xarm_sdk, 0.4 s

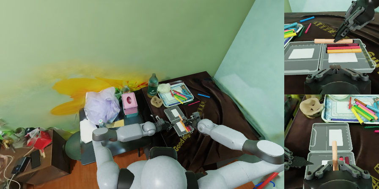R 528 -270 63, 56 24 -79, 42 -91 1, 12. L 504 -200 24, 37 -78 -51, -90 -43 -1, 1. Camera -85 65 1187, 62 2 -78, 3 -100 0
right.set_servo_cartesian([527.6, -269.6, 63.4, 179.0, -37.8, 25.2])
right.set_gripper_position(118)
left.set_servo_cartesian([503.8, -200.3, 23.9, -179.3, -59.3, -65.2])
left.set_gripper_position(11)

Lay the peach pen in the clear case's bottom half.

right.set_servo_cartesian([494.8, -271.1, 22.1, 179.6, -38.2, 25.1])
right.set_gripper_position(50)
left.set_servo_cartesian([502.2, -198.9, 19.8, -179.6, -58.8, -65.0])
left.set_gripper_position(18)
